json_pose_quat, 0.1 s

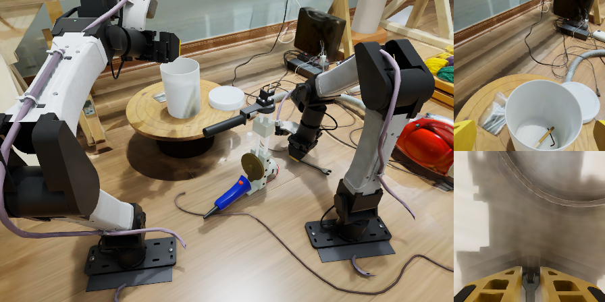R 270 -220 16, 1 9 -100, 67 -74 -6, 12. L 337 167 361, 81 -45 -38, -47 -88 4, 83. Camera -339 86 615, 74 -10 -67, -13 -99 0
{"right": {"position": [0.270, -0.220, 0.016], "rotation": [0.041, -0.933, -0.357, -0.024], "gripper": 0.012}, "left": {"position": [0.337, 0.167, 0.361], "rotation": [0.151, 0.808, -0.189, 0.537], "gripper": 0.083}}

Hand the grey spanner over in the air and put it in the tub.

{"right": {"position": [0.294, -0.213, 0.073], "rotation": [0.045, -0.938, -0.338, -0.059], "gripper": 0.007}, "left": {"position": [0.372, 0.137, 0.386], "rotation": [0.153, 0.817, -0.096, 0.548], "gripper": 0.075}}
